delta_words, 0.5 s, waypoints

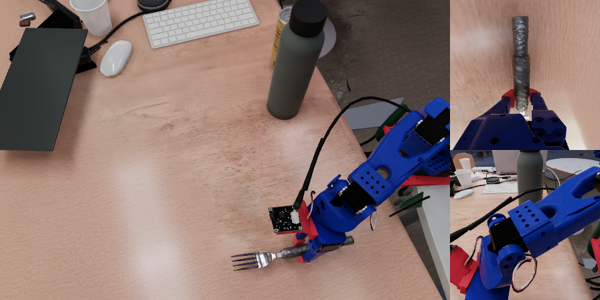R 130 563 99, -27 93 -23, 19 -18 -96, 18. Camera 605, 0 89 45, 100 0 0

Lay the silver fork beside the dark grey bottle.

R right 2 up 18 away 139 tipaway 4 cw 12 tipleft 1 close 18
